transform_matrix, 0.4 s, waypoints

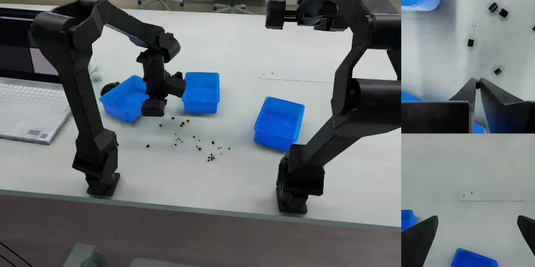R 351 -232 281, 76 -2 -65, -1 -100 1, 86. L 258 141 35, 0 0 -100, -100 -8 0, 4. Camera -341 -42 557, 70 6 -71, 10 -100 1
right matrix: 0.650 -0.008 0.760 0.351 0.005 -1.000 -0.015 -0.232 0.760 0.014 -0.650 0.281; gripper: 0.086
left matrix: 0.075 -0.997 0.001 0.258 -0.997 -0.075 0.002 0.141 -0.002 -0.001 -1.000 0.035; gripper: 0.004

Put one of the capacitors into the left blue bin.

right matrix: 0.650 -0.007 0.760 0.351 0.006 -1.000 -0.015 -0.232 0.760 0.014 -0.650 0.282
left matrix: 0.074 -0.997 0.002 0.258 -0.997 -0.074 0.000 0.141 0.000 -0.002 -1.000 0.066; gripper: 0.000
